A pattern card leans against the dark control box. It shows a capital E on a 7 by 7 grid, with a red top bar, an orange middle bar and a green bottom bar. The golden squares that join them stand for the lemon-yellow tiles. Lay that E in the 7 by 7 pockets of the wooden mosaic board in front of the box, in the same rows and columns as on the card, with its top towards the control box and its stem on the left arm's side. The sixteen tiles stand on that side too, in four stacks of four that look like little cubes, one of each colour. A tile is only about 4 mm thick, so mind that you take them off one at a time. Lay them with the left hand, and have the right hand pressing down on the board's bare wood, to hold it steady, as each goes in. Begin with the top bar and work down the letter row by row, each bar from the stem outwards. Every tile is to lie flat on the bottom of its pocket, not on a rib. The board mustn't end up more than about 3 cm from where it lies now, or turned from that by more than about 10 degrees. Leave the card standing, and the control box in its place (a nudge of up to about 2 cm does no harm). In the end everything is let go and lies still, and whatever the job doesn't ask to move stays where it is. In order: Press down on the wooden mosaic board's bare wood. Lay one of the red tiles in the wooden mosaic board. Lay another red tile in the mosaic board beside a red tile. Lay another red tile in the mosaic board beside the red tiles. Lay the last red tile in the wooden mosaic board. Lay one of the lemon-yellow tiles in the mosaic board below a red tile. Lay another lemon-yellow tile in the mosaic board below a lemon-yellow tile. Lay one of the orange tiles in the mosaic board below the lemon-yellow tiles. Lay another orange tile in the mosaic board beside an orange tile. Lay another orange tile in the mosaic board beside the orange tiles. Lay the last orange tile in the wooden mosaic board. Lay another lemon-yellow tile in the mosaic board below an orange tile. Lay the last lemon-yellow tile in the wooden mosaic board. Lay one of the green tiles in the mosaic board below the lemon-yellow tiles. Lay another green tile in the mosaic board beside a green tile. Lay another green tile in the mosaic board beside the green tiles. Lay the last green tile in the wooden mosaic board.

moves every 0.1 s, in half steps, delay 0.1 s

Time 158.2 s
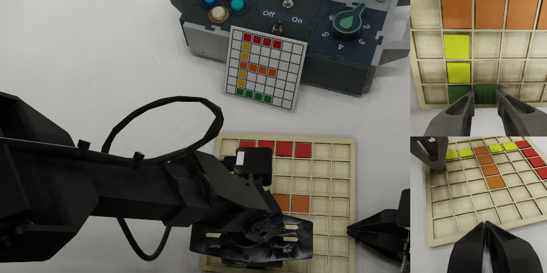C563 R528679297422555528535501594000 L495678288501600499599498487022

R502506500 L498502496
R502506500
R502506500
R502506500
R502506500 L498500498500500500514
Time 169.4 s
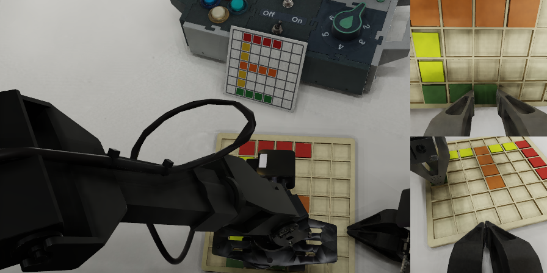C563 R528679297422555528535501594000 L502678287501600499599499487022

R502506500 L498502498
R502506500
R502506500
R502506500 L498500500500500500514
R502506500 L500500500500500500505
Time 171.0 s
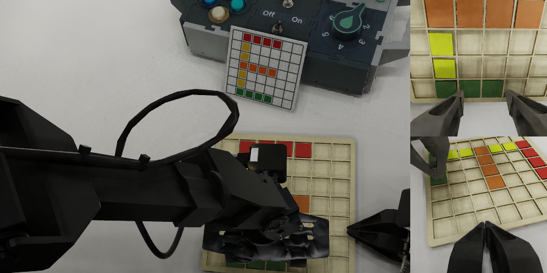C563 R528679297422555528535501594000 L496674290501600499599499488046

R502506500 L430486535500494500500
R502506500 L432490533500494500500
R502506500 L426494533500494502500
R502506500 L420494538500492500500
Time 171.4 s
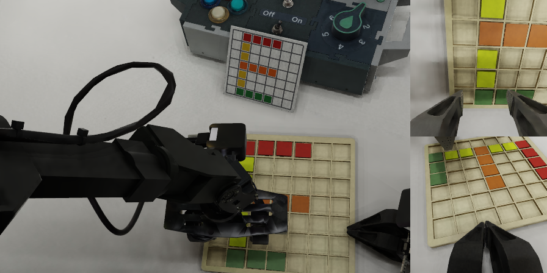C563 R528679297422555528535501594000 L485672296501600499600499491047

R502506500 L419496540500494500500
R502506500 L418498538500494500500
R502506500 L418498536500492500500
R502506500 L440500524500494500500
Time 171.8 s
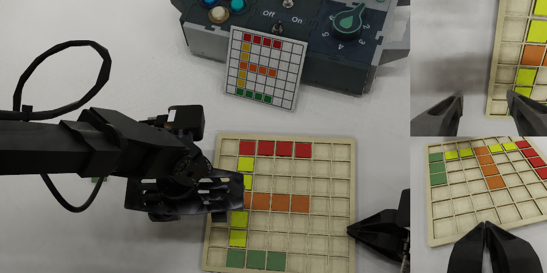C563 R528679297422555528535501594000 L472671304501600500600499493047

R502506500 L440502524500494500500
R502506500 L434504527498496502500
R502506500 L420504536498492502500
R502506500 L439504522498492500500
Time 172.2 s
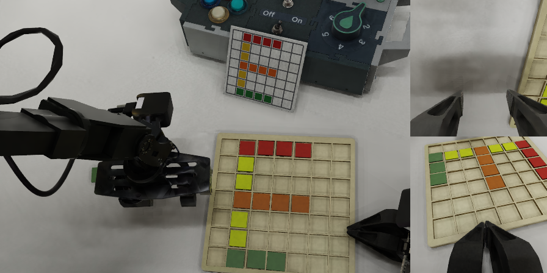C563 R528679297422555528535501594000 L461672309501600500600499495047

R502506500 L439506522500494500500
R502506500 L434510525498496500500
R502506500 L422512529498492500500
R502506500 L420516534498490500500
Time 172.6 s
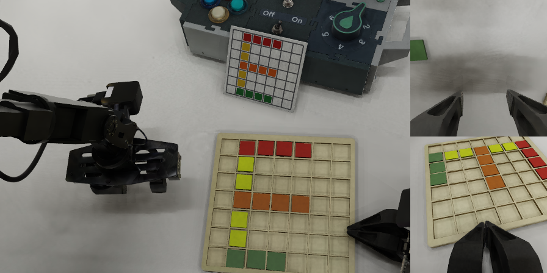C563 R528679297422555528535501594000 L450673314501600499600499497047

R502506500 L426514537500492500500
R502506500 L436514534500492500500
R502506500 L459510523
R502506500 L467510520
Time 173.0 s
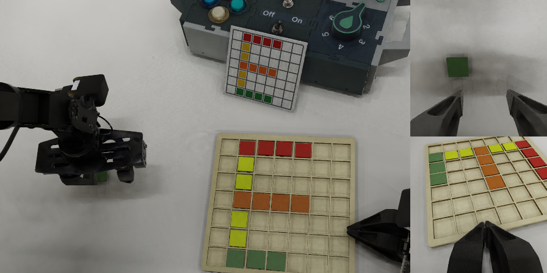C563 R528679297422555528535501594000 L440675319501600499600499501047

R502506500 L469512520
R502506500 L467514518502496500500
R502506500 L469512518502494500500
R502506500 L475510514
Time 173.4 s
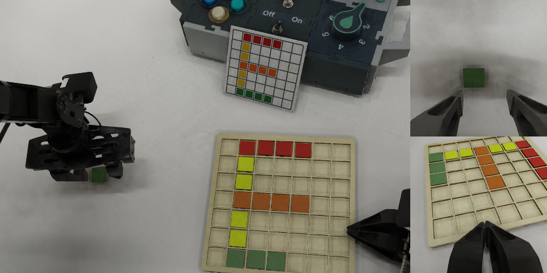C563 R528679297422555528535501594000 L435677322501600499600499502047

R502506500 L481506513
R502506500 L487508511
R502506500 L493512511
R502506500 L495516510
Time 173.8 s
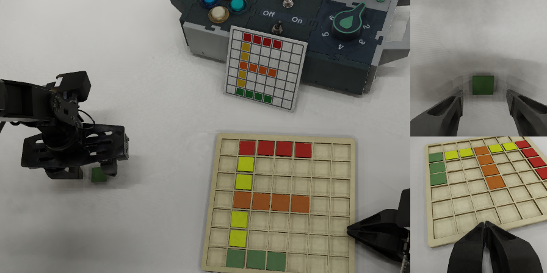C563 R528679297422555528535501594000 L434679323501600499600499502047

R502506500 L495516508
R502506500 L494510506
R502506500 L494504506
R502506500 L494502506
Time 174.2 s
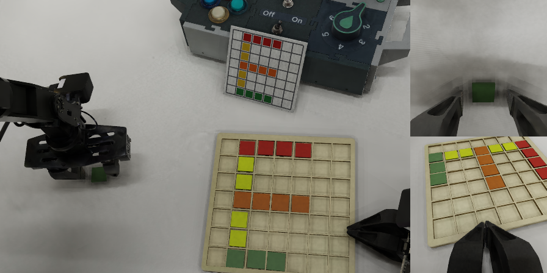C563 R528679297422555528535501594000 L434680324501600499600499502047

R502506500 L494500504
R502506500 L494500502
R502506500 L494500502
R502506500 L494500502
R502506500
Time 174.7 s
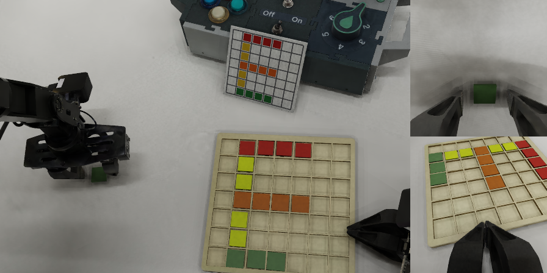C563 R528679297422555528535501594000 L433681324501600499600499503047

R502506500
R502506500
R502506500
R502506500 L500500500500500500467
R502506500 L500500502500498500467
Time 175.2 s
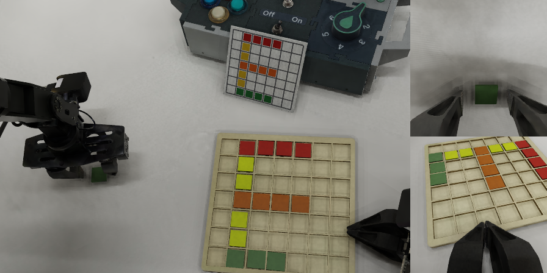C563 R528679297422555528535501594000 L433681324501600500600499503035

R502506500 L500500500500498500479
R502506500 L500500500500500500492
R502506500 L500500498500500500492
R502506500 L500500498500498500492
R502506500 L500492500
R502506500 L500482498
R502506500 L517458491
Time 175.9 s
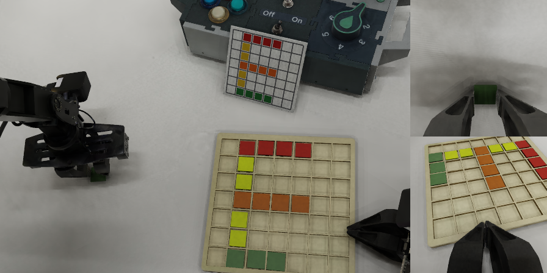C563 R528679297422555528535501594000 L433680324501600499600499503023

R502506500 L533438486
R502506500 L531454482
R502506500 L519478485
R502506500 L505494490
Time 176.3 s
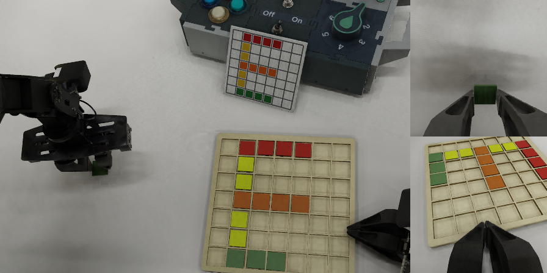C563 R528679297422555528535501594000 L437672323501600500600499505023

R502506500 L503498490
R502506500 L501498490
R502506500 L501498492
R502506500 L502498494
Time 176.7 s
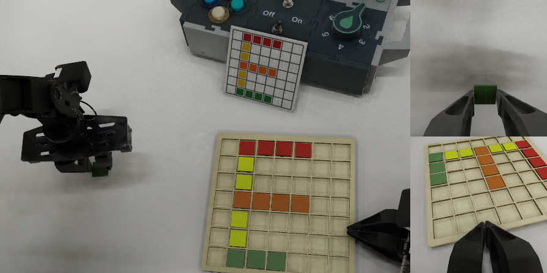C563 R528679297422555528535501594000 L437672323501600500600499505023

R502506500 L504500496
R502506500
R502506500
R502506500
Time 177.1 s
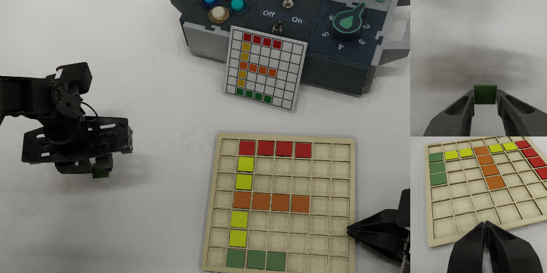C563 R528679297422555528535501594000 L437672322501600500600499504023

R502506500
R502506500
R502506500 L521496489500504500490
R502506500 L543492477
R502506500 L564492468500508500490
R502506500 L572492463500508500490
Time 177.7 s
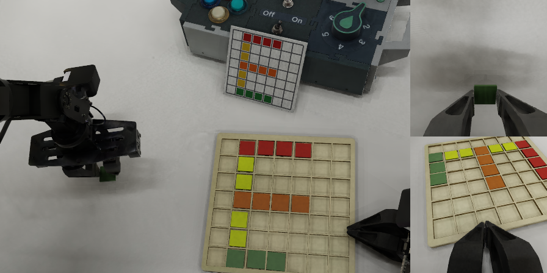C563 R528679297422555528535501594000 L443671319501600500600499503022

R502506500 L552496472
R502506500 L552498472500506500490
R502506500 L558500470
R502506500 L562500470
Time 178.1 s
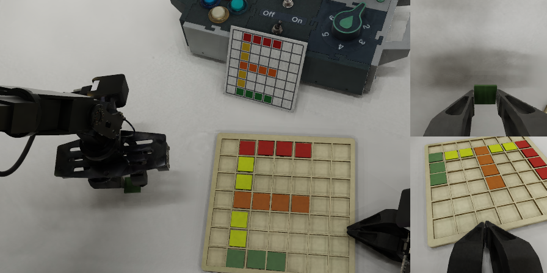C563 R528679297422555528535501594000 L453670314501600499600499500022

R502506500 L566500467500506500490
R502506500 L568500467500506500490
R502506500 L570502465500506500490
R502506500 L570504465500506500490
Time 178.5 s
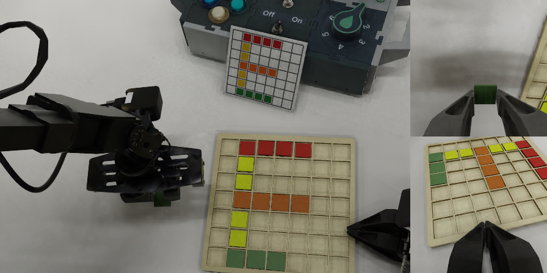C563 R528679297422555528535501594000 L465670307501600499600499498022

R502506500 L572506465500506500490
R502506500 L574506469500506500490
R502506500 L578506471500506500490
R502506500 L580506470502506500490
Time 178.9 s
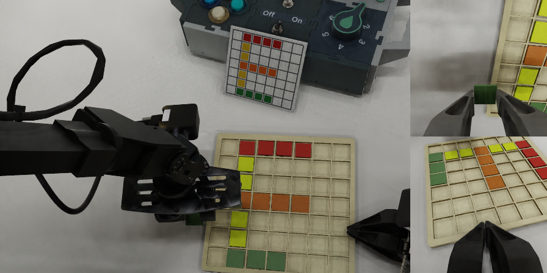C563 R528679297422555528535501594000 L477671300501600499600499495022

R502506500 L576508471502506500490
R502506500 L578508471500506500490
R502506500 L578510471500506500490
R502506500 L570508473
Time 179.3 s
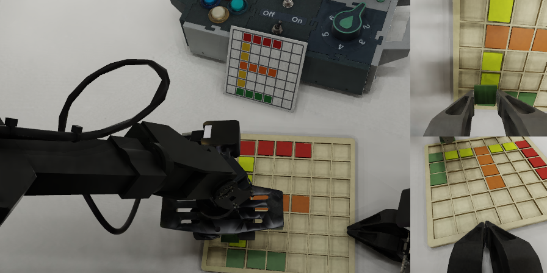C563 R528679297422555528535501594000 L490672294501600499600499492022

R502506500 L570510473500506498490
R502506500 L568510475500506498490
R502506500 L560510476
R502506500 L553510480502504500490
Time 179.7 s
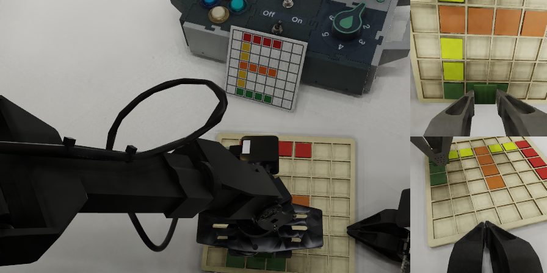C563 R528679297422555528535501594000 L500674289501600499599499489022

R502506500 L545510487
R502506500 L537508489500504500490
R502506500 L534506492
R502506500 L528506494
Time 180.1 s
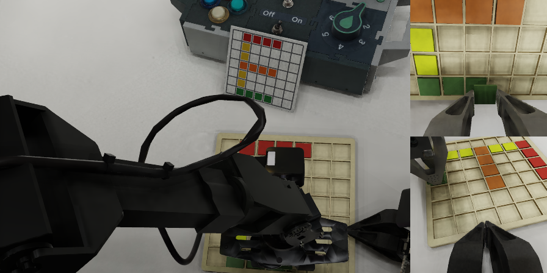C563 R528679297422555528535501594000 L505676286500600499599500488022

R502506500 L522504496
R502506500 L518508501
R502506500 L518512505
R502506500 L516514505
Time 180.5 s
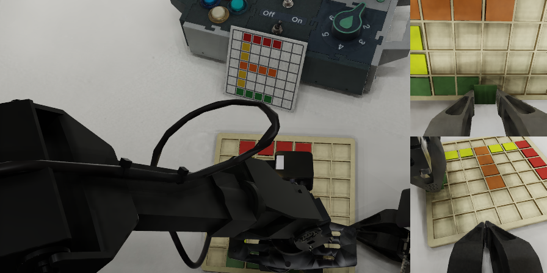C563 R528679297422555528535501594000 L507677285500600498599500487022

R502506500 L516512505
R502506500 L516506505
R502506500 L514502503
R502506500 L512502503
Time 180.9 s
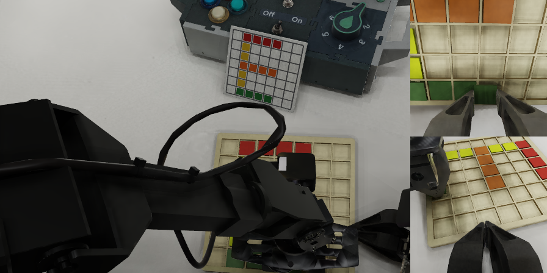C563 R528679297422555528535501594000 L507678285500600498599500487022

R502506500 L510502501
R502506500 L510502503
R502506500 L510502503
R502506500 L508502501
R502506500 L506502502
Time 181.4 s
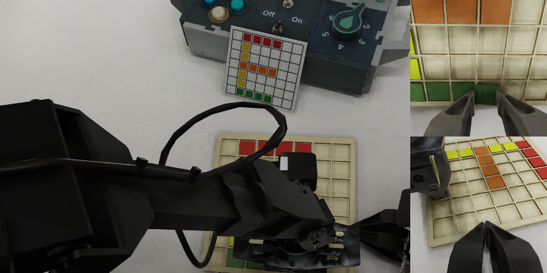C563 R528679297422555528535501594000 L508679286500600499599500488022

R502506500 L506500502
R502506500
R502506500
R502506500
R502506500 L502498500500502500490
R502506500 L502494502
R502506500 L502496500
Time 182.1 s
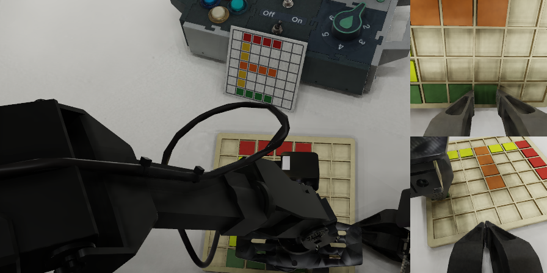C563 R528679297422555528535501594000 L509679286501600499599499488022

R502506500 L500500500
R502506500
R502506500
R502506500
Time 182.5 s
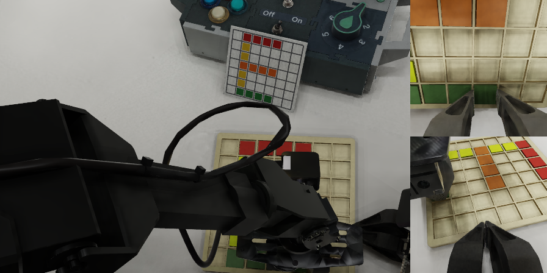C563 R528679297422555528535501594000 L509679286500600499599499487022

R502506500
R502506500
R502506500
R502506500
R502506500
R502506500 L500498500500502498514
R502506500 L500498500500500498505
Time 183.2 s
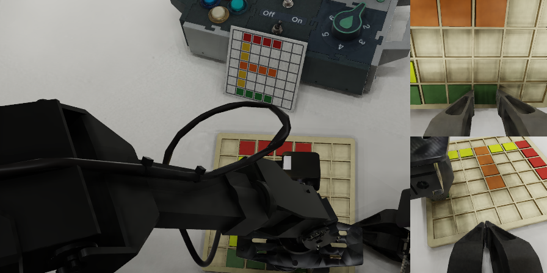C563 R528679297422555528535501594000 L509679286500600499599499487025

R502506500
R502506500
R502506500
R502506500
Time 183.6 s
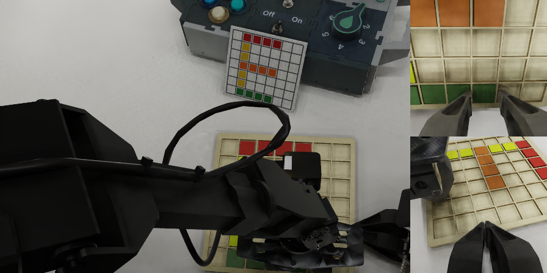C563 R528679297422555528535501594000 L509679286501600499599499486027

R502506500
R502506500 L498490498
R502506500 L496482498
R502506500 L484456505500500502527
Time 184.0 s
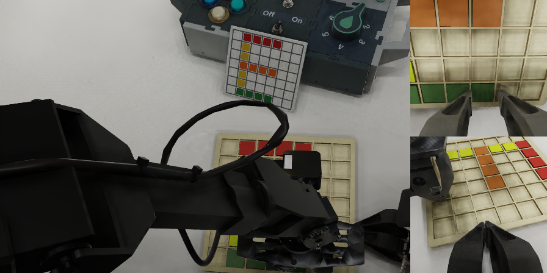C563 R528679297422555528535501594000 L510677286502600499599498487027

R502506500 L471436512500500502527
R502506500 L457414519500500502516
R502506500 L449402524
R502506500 L449408524
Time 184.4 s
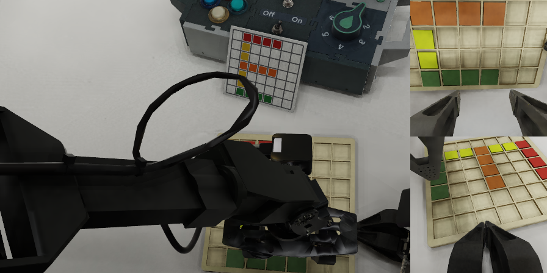C563 R528679297422555528535501594000 L504663288502600499599498486053

R502506500 L455416519
R502506500 L471452512
R502506500 L482482505
R502506500 L492500503
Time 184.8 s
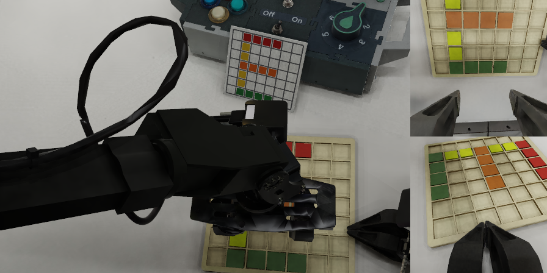C563 R528679297422555528535501594000 L499652291502600499599498486053

R502506500 L494504500
R502506500 L496504502
R502506500 L496504502
R502506500 L496504502
R502506500 L498504500
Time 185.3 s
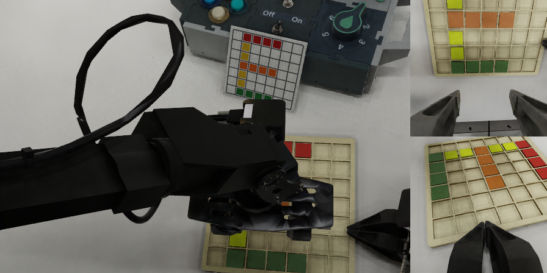C563 R528679297422555528535501594000 L499652291502600499599498486053

R502506500 L498504500
R502506500 L498504500
R502506500
R502506500
R502506500
R502506500
R502506500
R502494500
R502482500
